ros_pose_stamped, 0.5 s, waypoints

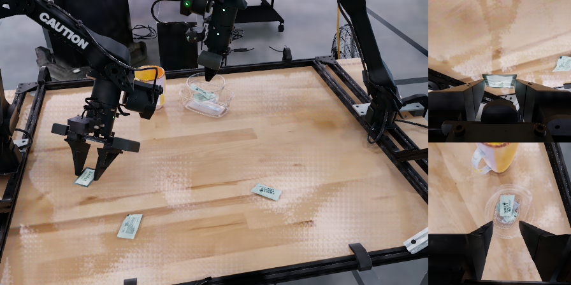R 169 -46 115, 8 20 -98, 92 -39 0, 45. L -110 262 62, -57 33 -75, -51 -86 0, 36. Camera -758 120 616, 78 -15 -61, -18 -98 0
right_pose: {position: {x: 0.1687, y: -0.0460, z: 0.1148}, orientation: {x: -0.828, y: -0.550, z: -0.088, w: 0.059}}
right_gripper: {position: 0.0446}
left_pose: {position: {x: -0.1101, y: 0.2618, z: 0.0619}, orientation: {x: -0.903, y: 0.246, z: 0.339, w: 0.093}}
left_gripper: {position: 0.0364}

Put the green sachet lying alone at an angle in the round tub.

right_pose: {position: {x: 0.1050, y: -0.1167, z: 0.1921}, orientation: {x: -0.903, y: -0.409, z: -0.086, w: 0.095}}
right_gripper: {position: 0.0530}
left_pose: {position: {x: -0.0384, y: 0.1896, z: 0.1454}, orientation: {x: -0.964, y: 0.144, z: 0.223, w: 0.020}}
left_gripper: {position: 0.0178}
